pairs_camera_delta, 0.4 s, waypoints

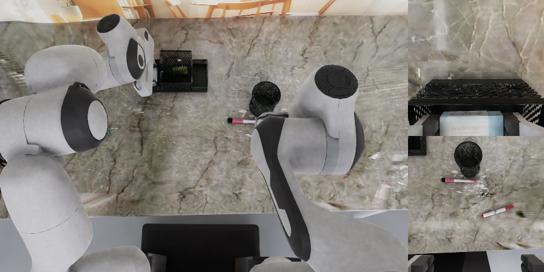R 213 1 862, 0 32 95, 100 1 0, 78. L -167 -203 1215, 29 33 90, -1 -94 34, 50. Camera 1126, 0 -32 -95

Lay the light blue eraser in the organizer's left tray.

L: position x=+0 y=-2 z=+7 rotation rx=+1.0 ry=-1.1 rz=+0.7 grip=-5
